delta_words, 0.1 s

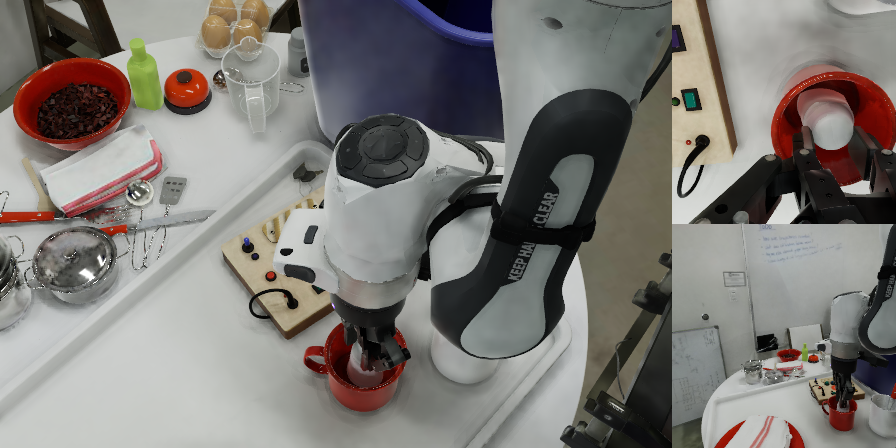R 28 822 405, -2 100 0, 49 1 -87, 32. Camera 914, 0 82 57, 100 0 0

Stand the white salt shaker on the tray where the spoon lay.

R right 9 up 53 near 4 cw 1 tipright 1 close 32
